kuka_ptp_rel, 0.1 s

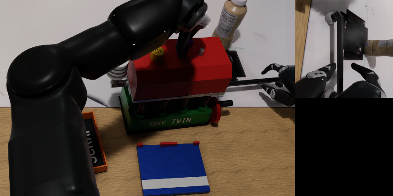R joints -38 -34 28 39 -33 -12 -14, 612 -256 63, 60 44 -67, 70 12 71, 26, tips -1 92 171, -1 139 178, -14 100 120, -32 100 119, -50 103 119. L joints -84 24 -57 18 25 16 -56, 548 13 229, 0 0 -100, 84 -54 0, 22, tips -1 100 164, -4 141 174, 7 102 116, 26 106 115, 44 111 111. Camera 6 217 759, 60 -17 -78, -7 -98 16

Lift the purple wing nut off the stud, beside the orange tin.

R: GRIP(31.7)
L: PTP_REL {A1 -0.62, A2 0.10, A3 0.19, A4 0.25, A5 -0.44, A6 -0.22, A7 -0.54}
L: GRIP(0.0)
